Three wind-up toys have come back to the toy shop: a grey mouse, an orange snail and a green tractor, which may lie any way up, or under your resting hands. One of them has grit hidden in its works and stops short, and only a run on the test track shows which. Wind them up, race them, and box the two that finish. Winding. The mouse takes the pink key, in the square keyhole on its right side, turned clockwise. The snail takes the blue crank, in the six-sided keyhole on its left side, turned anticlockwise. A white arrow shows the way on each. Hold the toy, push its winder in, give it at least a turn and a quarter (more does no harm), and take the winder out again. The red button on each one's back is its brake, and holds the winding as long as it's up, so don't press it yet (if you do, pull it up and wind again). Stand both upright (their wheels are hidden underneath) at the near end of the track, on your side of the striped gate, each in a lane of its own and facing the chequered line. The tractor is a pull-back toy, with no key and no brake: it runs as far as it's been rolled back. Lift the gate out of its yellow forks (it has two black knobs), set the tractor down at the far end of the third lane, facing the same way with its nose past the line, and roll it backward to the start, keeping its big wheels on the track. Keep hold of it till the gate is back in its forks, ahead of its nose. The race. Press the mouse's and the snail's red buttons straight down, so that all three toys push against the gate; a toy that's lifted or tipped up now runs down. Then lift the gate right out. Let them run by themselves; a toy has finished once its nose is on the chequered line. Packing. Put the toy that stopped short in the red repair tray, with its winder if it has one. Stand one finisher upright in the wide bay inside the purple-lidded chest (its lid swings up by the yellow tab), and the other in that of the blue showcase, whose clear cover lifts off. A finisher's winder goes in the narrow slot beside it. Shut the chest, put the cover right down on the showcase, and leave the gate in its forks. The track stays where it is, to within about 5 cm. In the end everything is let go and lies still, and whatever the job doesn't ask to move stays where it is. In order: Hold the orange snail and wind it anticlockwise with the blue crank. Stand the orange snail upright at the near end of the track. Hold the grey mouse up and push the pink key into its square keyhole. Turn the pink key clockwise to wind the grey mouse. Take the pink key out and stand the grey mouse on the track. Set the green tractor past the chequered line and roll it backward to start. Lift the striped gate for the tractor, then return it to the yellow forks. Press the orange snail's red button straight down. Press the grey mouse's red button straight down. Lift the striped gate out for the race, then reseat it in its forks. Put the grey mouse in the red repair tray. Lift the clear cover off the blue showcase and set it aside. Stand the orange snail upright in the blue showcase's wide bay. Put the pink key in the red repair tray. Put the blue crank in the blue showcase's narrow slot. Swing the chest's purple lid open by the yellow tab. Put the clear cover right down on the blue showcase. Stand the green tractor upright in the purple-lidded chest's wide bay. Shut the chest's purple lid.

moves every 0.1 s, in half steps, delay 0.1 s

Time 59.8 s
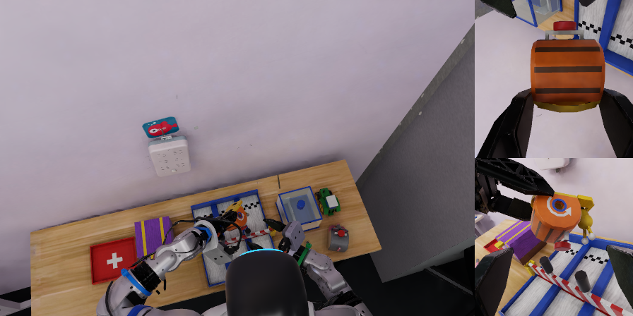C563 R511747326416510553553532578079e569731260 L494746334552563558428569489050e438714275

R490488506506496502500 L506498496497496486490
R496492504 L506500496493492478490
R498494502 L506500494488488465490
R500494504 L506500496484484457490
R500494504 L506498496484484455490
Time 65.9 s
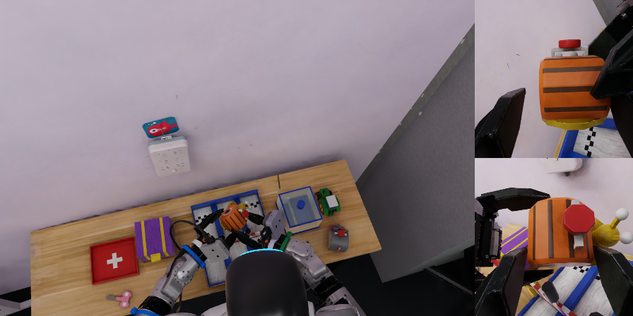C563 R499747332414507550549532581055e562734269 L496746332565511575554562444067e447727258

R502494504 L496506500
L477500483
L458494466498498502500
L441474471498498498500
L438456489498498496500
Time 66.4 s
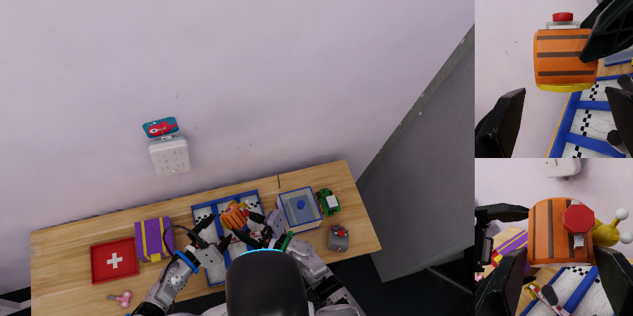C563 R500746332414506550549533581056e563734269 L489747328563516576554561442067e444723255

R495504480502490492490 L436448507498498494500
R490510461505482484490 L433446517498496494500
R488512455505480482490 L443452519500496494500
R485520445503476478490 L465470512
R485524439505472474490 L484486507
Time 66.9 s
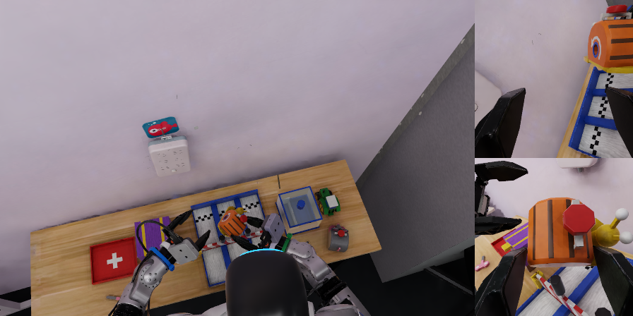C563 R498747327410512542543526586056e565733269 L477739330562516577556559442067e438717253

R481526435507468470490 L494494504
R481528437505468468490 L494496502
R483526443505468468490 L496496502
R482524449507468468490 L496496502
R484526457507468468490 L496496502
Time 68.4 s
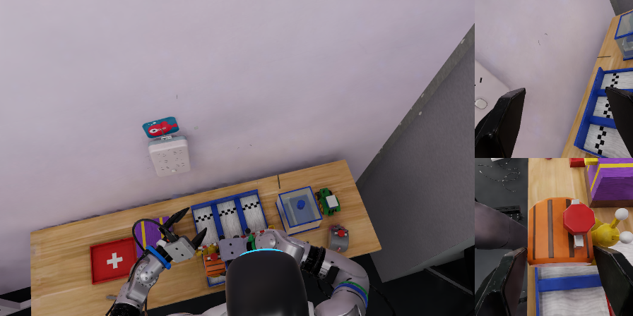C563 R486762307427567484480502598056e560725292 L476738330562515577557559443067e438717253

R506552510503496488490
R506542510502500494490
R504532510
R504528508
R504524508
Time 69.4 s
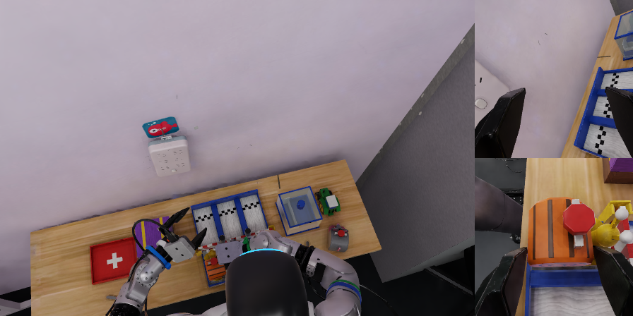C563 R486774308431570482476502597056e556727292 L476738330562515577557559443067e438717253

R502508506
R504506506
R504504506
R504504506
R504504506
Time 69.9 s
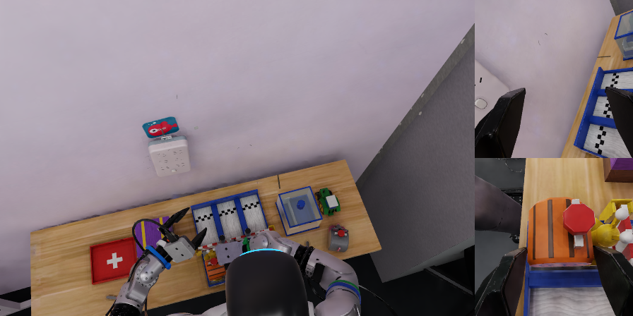C563 R486775308431570482476502597056e555727292 L476738330562515577557559443067e438717253

R502502504
hold
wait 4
R500506498504498494490
R500512498508496490490
R500510498508496492490
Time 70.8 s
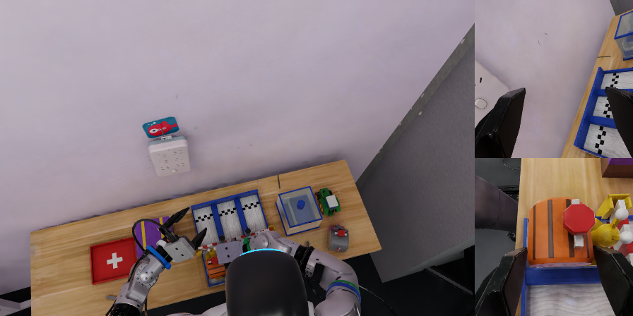C563 R487776308433572484477501597056e555727292 L476738330562515577557559443067e438717253

R498510500504496496490
R498512502
R500516502
R500510502
hold
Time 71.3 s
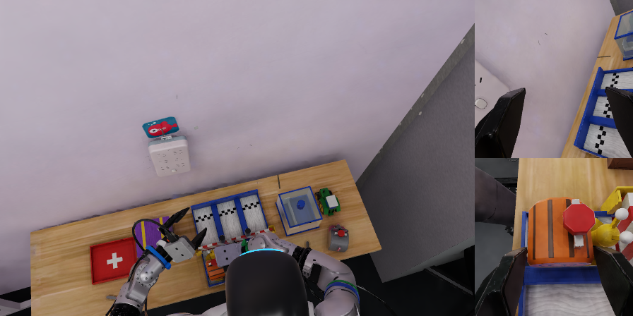C563 R487779308435574484476500597056e554727292 L476738330562515577557559443067e438717253

R498500498502498500515
R500500500502498500515
R500500498502498500513
R504504498
R504502500
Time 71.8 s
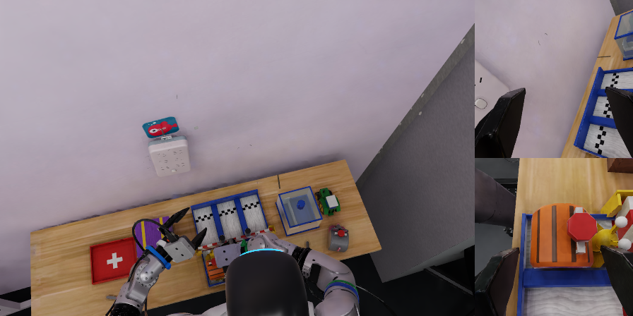C563 R486779308434574484475499597069e553727292 L476738330562515577557559443067e438717253

hold
hold
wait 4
L500500502500498498500e502502500
L494496504500492492500e504504498
L486492509503482482500e506508494
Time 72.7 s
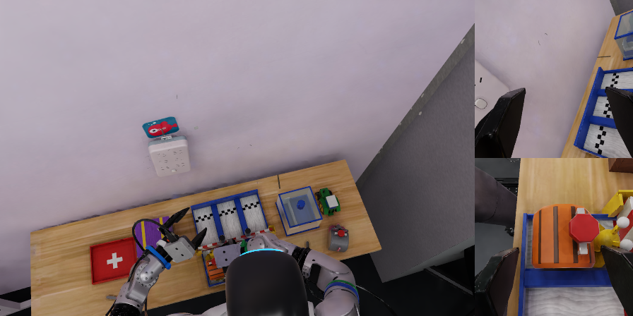C563 R486779308434574484475499597069e553727292 L475738330562515577558559443067e438717253

L475486515505470472500e513512489
L465484518506460464500e517516487
L451490518504452458500e519518483
L437496513504444454500e523520481
L422508506500436452500e527522477
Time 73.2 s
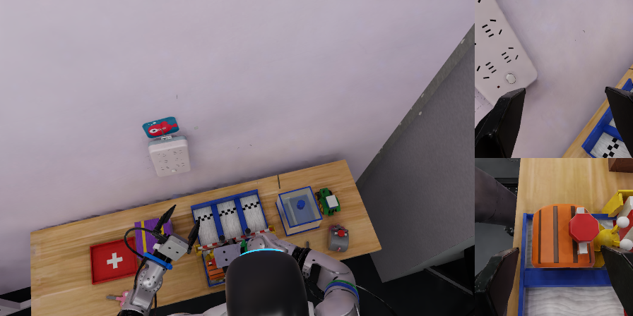C563 R486779308434574484475499597069e553727292 L466735334535498594586541469067e442720249

L410520494498428450500e529520475
L399534481496422450500e531520475
L396552463490418449500e533518474
L397566443486416451500e537518472
L405578426482414453500e537514472
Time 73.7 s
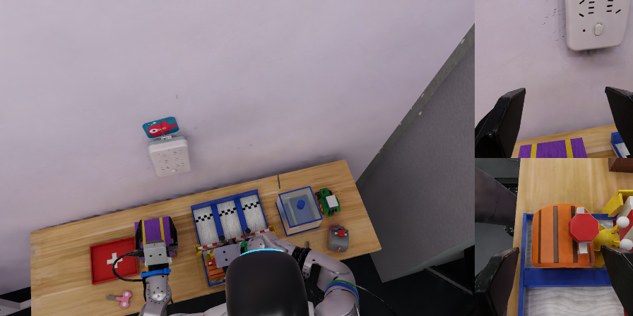C563 R486779308434574484475499597069e553727292 L446741330480498598598508520067e448724244

L420588410478416457500e537514474
L437594395474420461500e537510476
L455596384470424465500e535508476
L471590383470430467500e533506478
L489580385471438471500e531504481
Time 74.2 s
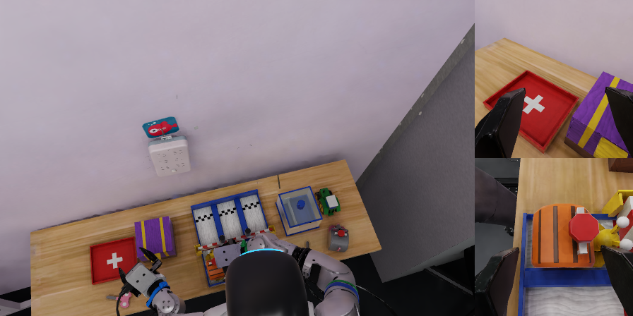C563 R486779308434574484475499597069e553727292 L428760309429527564564490576067e456726239

L501570394471448475500e529502481
L510554410475458479500e525502485
L515540431481470485500e519500489
L514526457486482489500e512500493
L513514479494494496500e506500496
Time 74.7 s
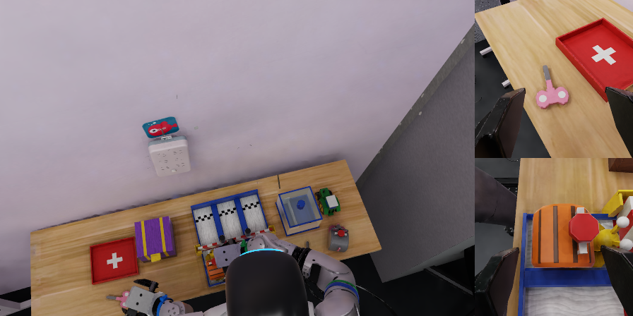C563 R486779308434574484475499597069e553727292 L427772289418548529532497595067e461727236

L512508491
L510504494
L510504496
L510504498
L510504498
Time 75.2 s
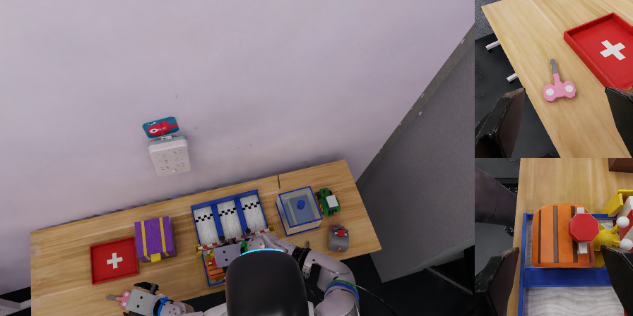C563 R486779308434574484475499597069e553727292 L428773287418550527529498596067e462727236

L508502498
L504500498
hold
hold
hold
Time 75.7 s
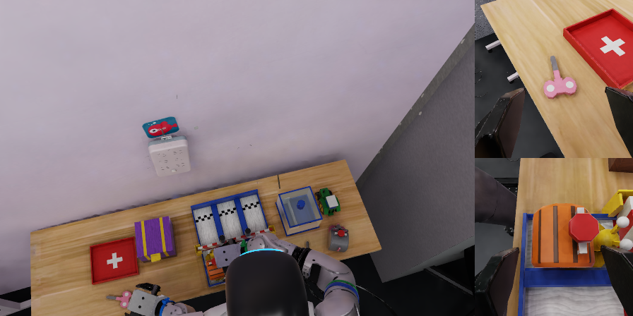C563 R486779308434574484475499597069e554727292 L429773287418550527530499595067e462727236

hold
R520480505502498498500 L502530502
R538460510504496496500 L502560502500500498500
R542450510504494496500 L498572498
R542446506506486494507 L492544494
R550446506510480490507 L492518490
R548454506512482491500 L496504496
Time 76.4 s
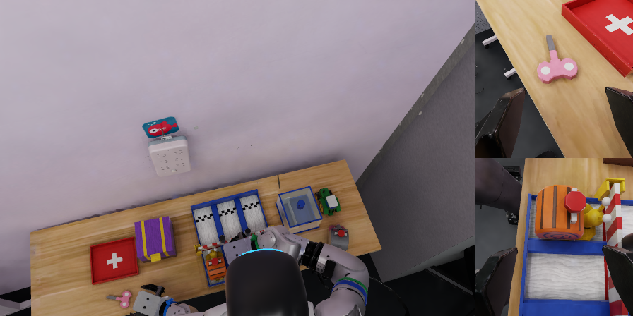C563 R497770311441579485468495595075e563721294 L429783287418551527531499595067e465731240

R550462506515478489500
R562468511517474485500 L498502498
R551478512515480487500
R552488508515476487500
R563494513519474485500
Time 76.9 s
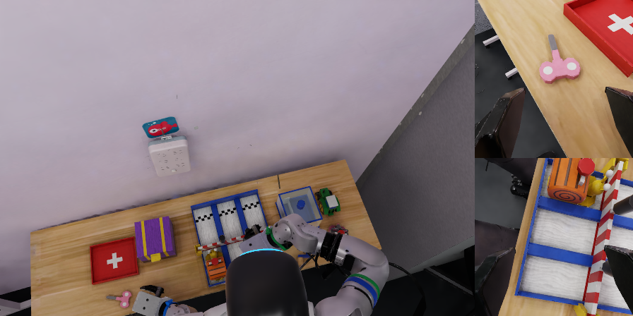C563 R508764313451586485454490588076e570713296 L429783287418551527530499595067e465731240

R553496512517480487500
R554498510517476487500
R563500515519472483500
R555500515515480487500
R555502515517478487500
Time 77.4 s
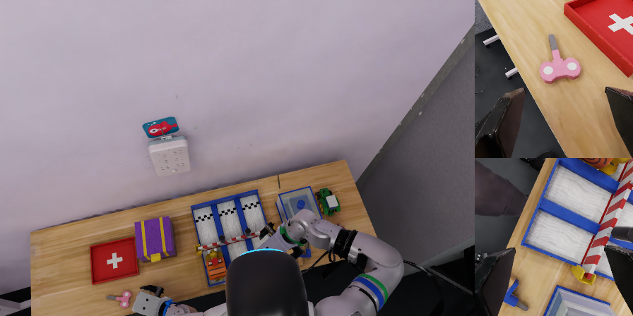C563 R523764315465593489436485575076e576707295 L429783287418551527530498595067e465731240

R567502517519476483500
R557502517517480485500
R557500517517478485500
R569500519519476483500
R559500519517482485500
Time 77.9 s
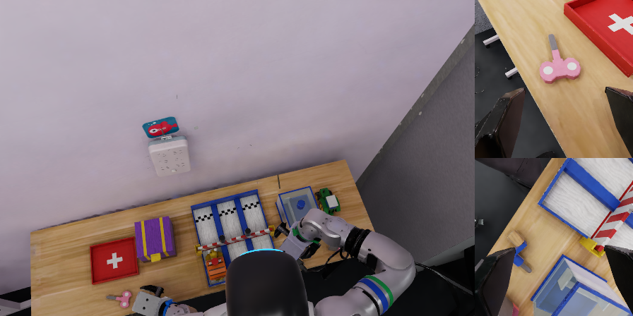C563 R534764318475597495424484562076e579703293 L429783287418551527530498595067e465731240

R559502517517480485500
R569502519519476483500
R561500517517482485500
R559504517517478485500
R569506519519476483500
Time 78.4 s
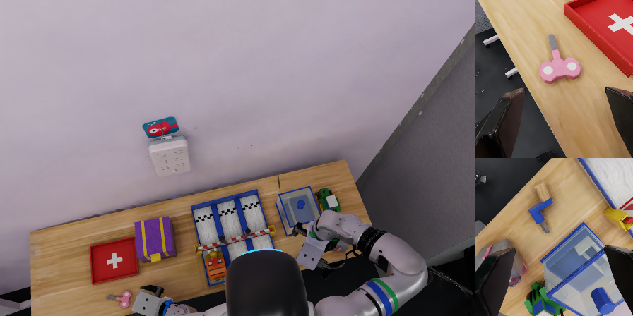C563 R547764321487599506412486545076e583698290 L429783287418551527530498595067e465731240

R561506515515482485500
R563514513515482483500
R563520513515482485500
R569520513515482483500
R560520511513486485500
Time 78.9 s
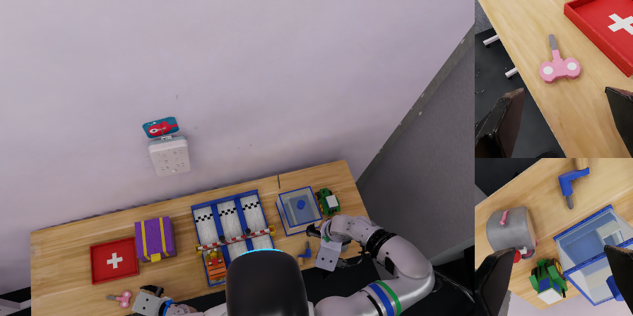C563 R560767325496598517404491527076e584696287 L429783287418551527530498595067e465731240

R550520508509490486500e505512488
R544520506507492488500e504512490
R535512512508494492500
R529508513508496494500
R528510507506498494500
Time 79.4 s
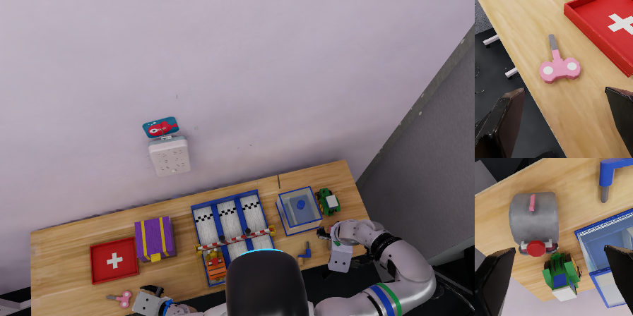C563 R566770326499597522402495518076e585697286 L429783287418551527530498595067e465731240

R528510505504498492500
R528510503504498492500
R528512501504498494500
R524510501
R520506501
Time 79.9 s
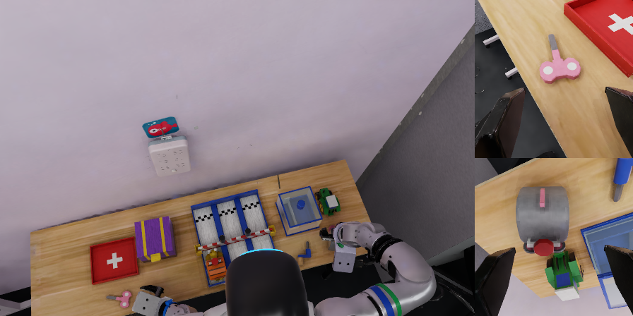C563 R569772327501597526401497514076e585698285 L429783287418551527530498595067e465731240

R516502499
R514502499
R514502499
R512502499
R508500498
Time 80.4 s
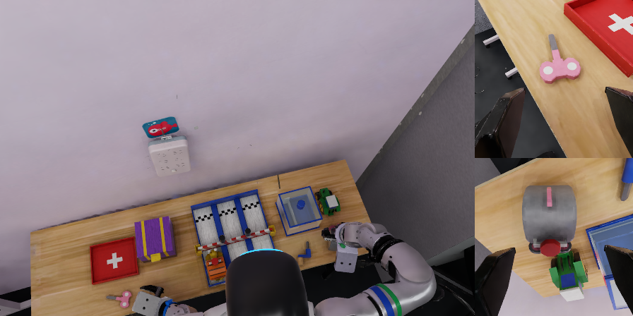C563 R570773326502597526401498515076e585698285 L429783287418551527530498595067e465731240

R506500500
hold
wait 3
R504514504498502500500 L486508503
R508528508 L474514505498498500500
R510534508 L468518503
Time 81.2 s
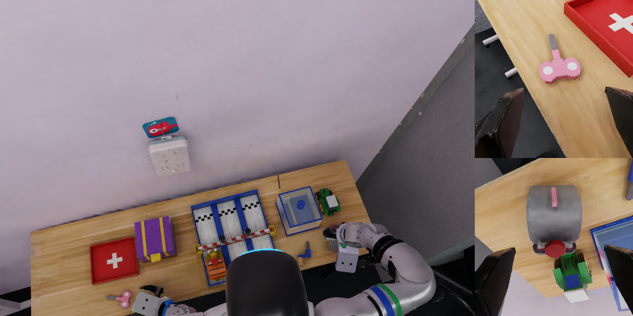C563 R571774327502597526401498516076e585699285 L428784287418551527530498595067e465731241

R510528506498502498500 L472514499
R506522504 L476514497
R502520502 L480510499
R500518504 L480508501
R500518504 L482508501
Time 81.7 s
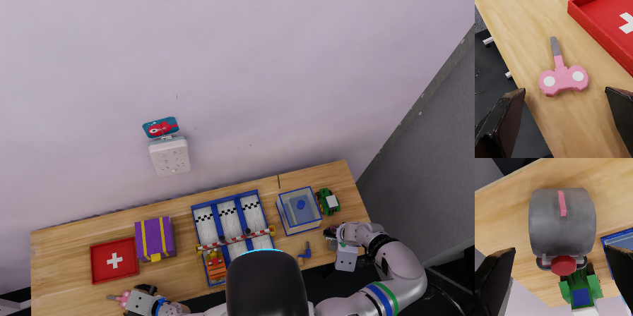C563 R572780328503597525402499518076e583703287 L423787288418552526529499596067e464732245

R500518504 L482508501
R498516504 L482506499
R498512502 L488504499
R498506502 L492500500
R496504500 L494500498
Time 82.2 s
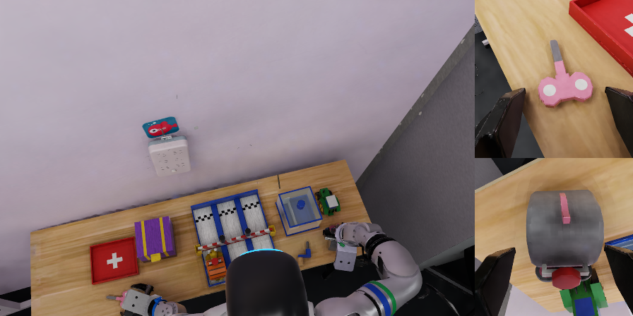C563 R573782329504597525402499518076e582705288 L421789289418551526529499596067e463732246

R496502500 L496500498
R496502500 L496500498
R494502500 L496500498
hold
hold
hold
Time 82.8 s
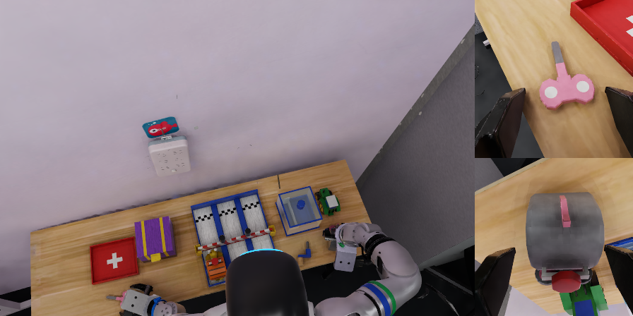C563 R572783329504597525402499517076e582705288 L421789289418551525529499596067e463732246

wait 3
R500500500500500500460 L500500500500498500460
R500500500500500500460 L500500500500498500460
R500500500500500500460 L500500498500498500460
R502500500500500500460 L502500500500500500460
R502500500500500500460 L502500500502500500460
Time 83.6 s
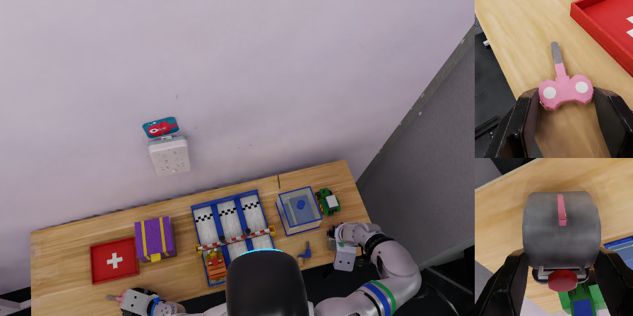C563 R572783329503597525402499517050e582705289 L420789289418551525529499596044e463732246

R500500500500500500460 L502500500500500500460
hold
hold
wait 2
R496466502500504502490 L506476500498504502490
R492432504500506502490 L510452500498508502490
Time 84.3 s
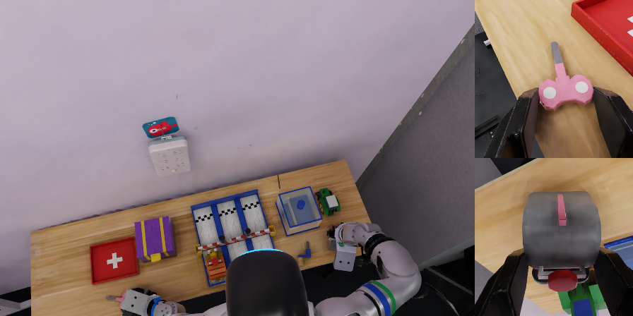C563 R573782329504597524402500518050e582703288 L421788288418551525529500596044e463732245

R480412505498514508490 L520452509498516506490
R465412510495518512490 L525464517496522508490
R464420508493522514490 L527474515496524510490
R459422510493526516490 L528476511493528512490
R457422512493532516490 L531478513491532514490
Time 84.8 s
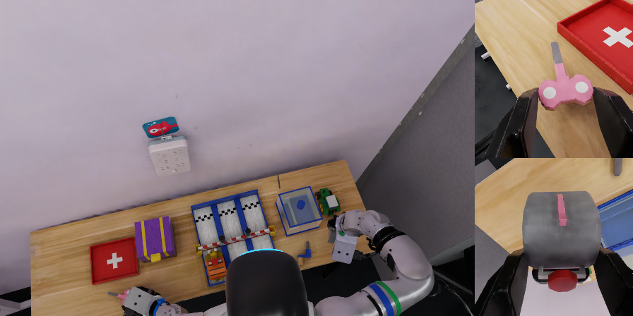C563 R569766330503598521404497529050e584696288 L424780289419548533540505591044e460729240

R461434510493528516490 L527482513493528512490
R457442512493532518490 L531480513491532514490
R455444514491538518490 L537478514491536516490
R445452519491542520490 L541474516489542518490
R441464519489542522490 L545474518489542518490
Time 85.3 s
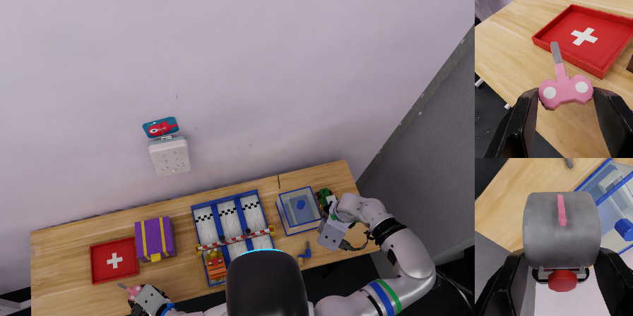C563 R560752333498599513417491555050e583693290 L432776292425542551562518576044e457725236

R443478517489544522490 L545474518487542517490
R445484519491546522490 L547476520487542517490
R447486522491546522490 L547476520487542517490
R445486521491544522490 L547476520489542518490
R445486523491544522490 L545476520489542518490
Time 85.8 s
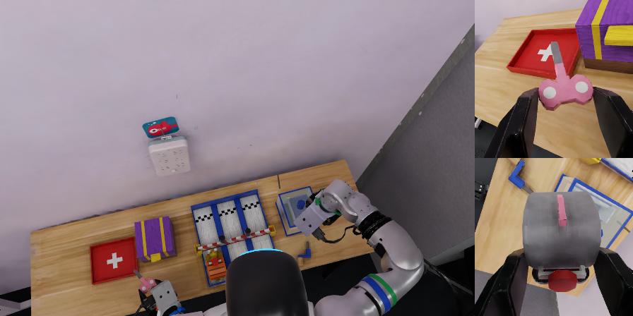C563 R549751335488599506437488577050e580696294 L440771296437539568578532554044e453722235

R447486524491546522490 L545476522487542517490
R447486524491546522490 L547478524487542515490
R447486524491546520490 L549478526487542515490
R447486524493544520490 L549478530487542515490
R447484524493544520490 L547476530487542517490
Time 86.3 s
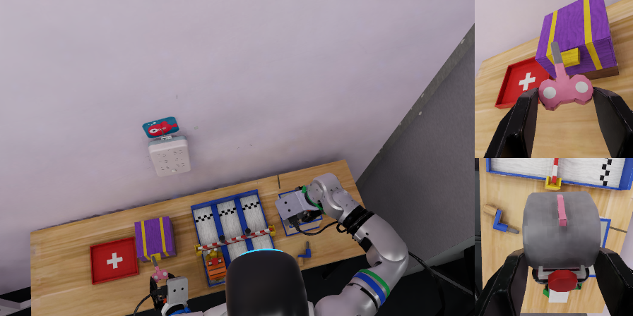C563 R538751339477597503468490594050e575700299 L449766302456538581585547524044e447718236

R447484524493544522490 L547476532487542517490
R445482525491544522490 L547476532487542517490
R445484525491544522490 L546478534487542515490
R445484525493546522490 L546478534487540515490
R447484524493546522490 L546478536487540517490
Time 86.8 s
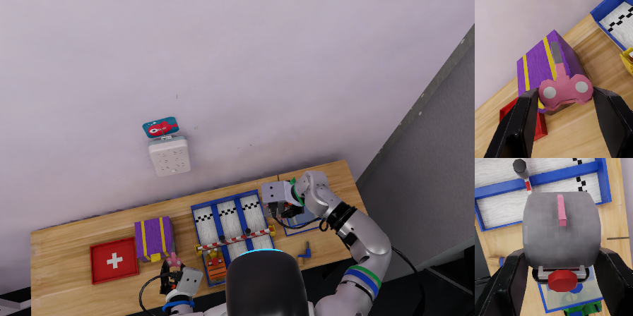C563 R526751342465593504505498600050e567704303 L460760310480543588579560489044e440715244

R447482524493544522490 L544478538487540517490
R447486524491544522490 L542478538487542517490
R447490526491544522490 L542478538485540517490
R447494526491544522490 L544480538485540515490
R449498524491544520490 L542480540485540517490
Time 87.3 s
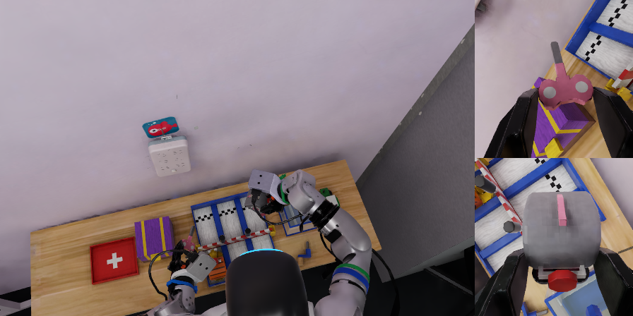C563 R515751346456589509534507594050e559708305 L468755319500548588564567463044e436714254

R451506522491544520490 L540482540485540517490
R451510522491544522490 L540480540485540517490
R451510524491542522490 L538482540485538517490
R455508522491538520490 L534484538485536515490
R467504516495528514490 L523490527489524512490
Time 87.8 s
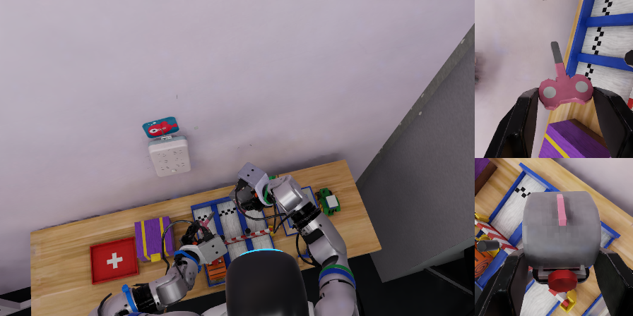C563 R505756350449584517560521577050e549713305 L478750329520557579539570440044e435711270

R481496511500514508490 L515498525494514508490
R490488508502504506490 L517500527496508504490
R490486506504498504490 L517494531500506504490
R486486503504496504490 L513492529
R486484503506496504490 L509492524504502502490
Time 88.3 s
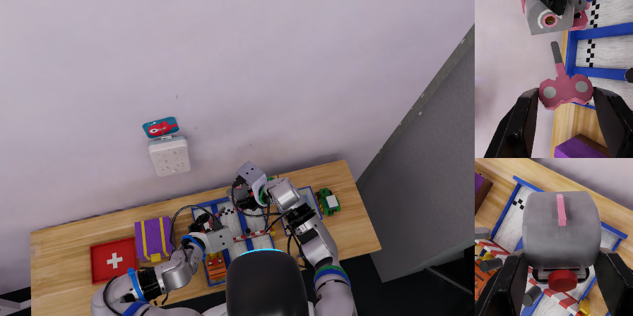C563 R504758351449583520568525569050e545715305 L483751333526564573528567431044e437709278

R486484503506496504490 L509490524
R486484503506496504490 L509488526504502502490
R492490504 L511486527504504500490
R494494504 L507488524
R496496502 L505488518
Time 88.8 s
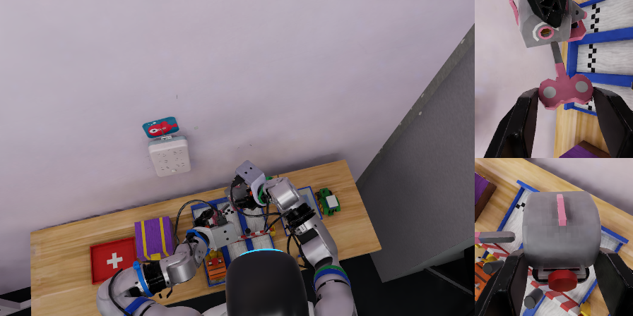C563 R502756351447582521566525571050e545715305 L485752335527565571526566430044e438710281

L505484516506502500490
L501484514506500500490
L501484516506500500490
L499484516506500500490
L499484514506500498490
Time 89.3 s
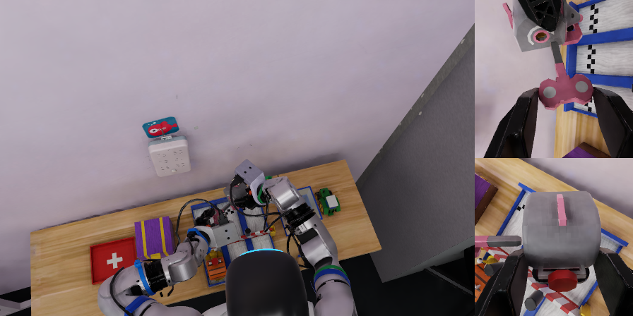C563 R502756351447582521566525571050e545715305 L486752336527565571525566430044e439710282

L500486510
L500490508
L500494506
L500496504
hold
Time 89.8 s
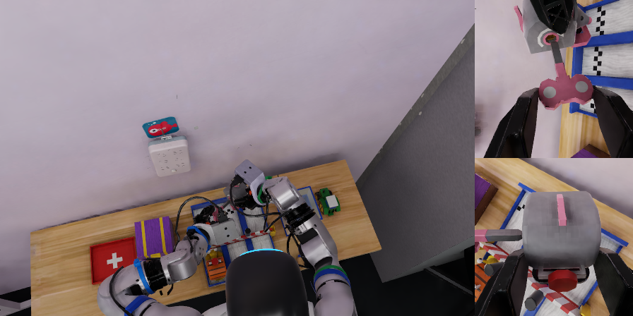C563 R502756351447582521566525571050e545715305 L486750338527563572526568431044e439710282

hold
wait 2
L504502504
L506504508498498500490
L506506508
L506508506
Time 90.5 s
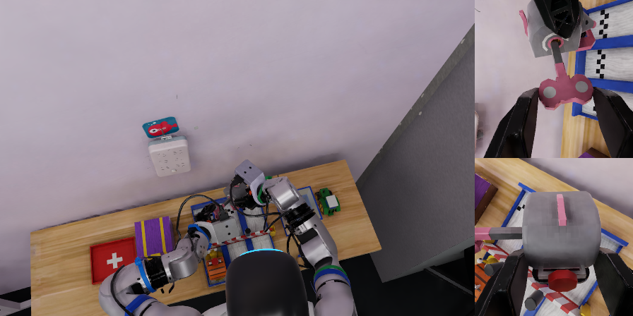C563 R502756351447582521566525571050e545715305 L487750339527563573526568431044e440710283

L508508508
L508506506
L508504508
L510506508
L508504506
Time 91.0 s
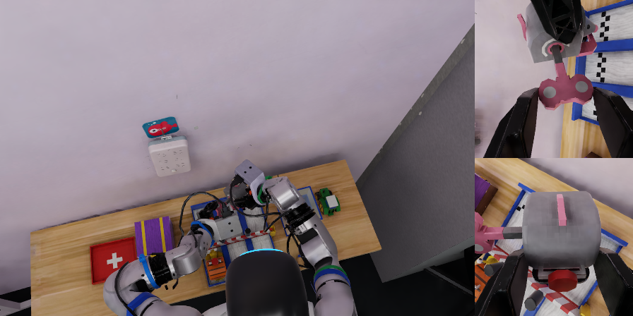C563 R502755351447582521566525571050e545715305 L489751341527564572527567431044e442711285

L508504508
L510504508
L508504508
L504504504
hold
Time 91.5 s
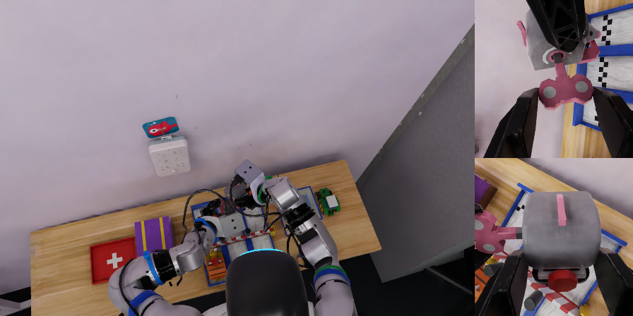C563 R502756352447582522566524571050e545715305 L490752342527564572527567431044e443712287

hold
hold
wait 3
L500500500500498500514
L500500500500498500508
L500500500500500498506
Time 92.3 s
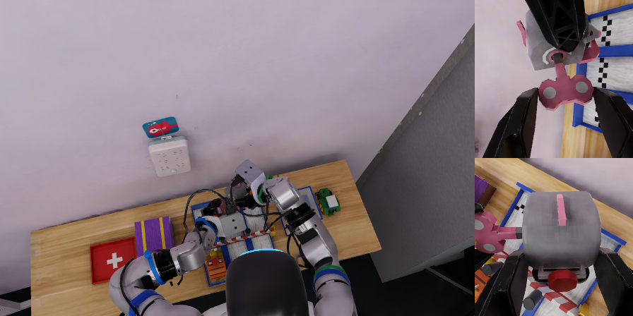C563 R502756351446582520566525571050e545715305 L490752342527564572526567431049e443712287

R506500506
R508500506
R506500504
R504500504 L500502500507506488509
R504500502 L500500500515516477509
